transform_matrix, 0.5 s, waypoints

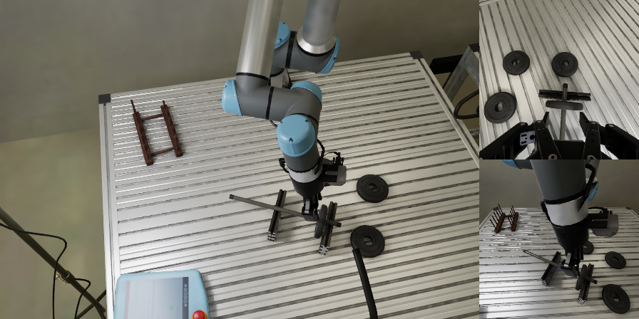R 548 -18 125, 13 25 -96, 90 -43 0, 56. Camera 997 -316 1126, -53 12 -84, 22 98 0
matrix: 0.414 0.902 0.125 0.548 0.866 -0.432 0.251 -0.018 0.281 0.004 -0.960 0.125; gripper: 0.056

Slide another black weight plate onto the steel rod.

matrix: 0.357 0.928 0.107 0.551 0.899 -0.373 0.231 -0.011 0.254 0.013 -0.967 0.142; gripper: 0.087
